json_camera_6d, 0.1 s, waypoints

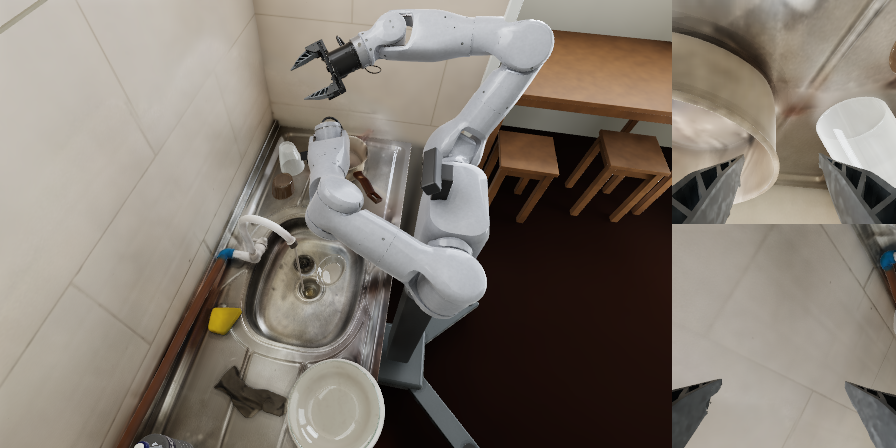R -88 -360 963, -89 43 11, 43 90 -7, 82. L -58 -229 1302, -14 1 99, -98 15 -14, 51. Camera 1024, 0 -58 -81
{"right": {"position": [-0.088, -0.360, 0.963], "rotation": [0.130, 0.017, 0.991, 0.428, 0.901, -0.072], "gripper": 0.082}, "left": {"position": [-0.058, -0.229, 1.302], "rotation": [0.155, 0.988, 0.009, -0.977, 0.155, -0.144], "gripper": 0.051}}

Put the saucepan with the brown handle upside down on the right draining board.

{"right": {"position": [-0.088, -0.360, 0.963], "rotation": [0.131, 0.018, 0.991, 0.427, 0.901, -0.072], "gripper": 0.083}, "left": {"position": [-0.060, -0.230, 1.353], "rotation": [0.160, 0.987, 0.008, -0.977, 0.159, -0.144], "gripper": 0.050}}
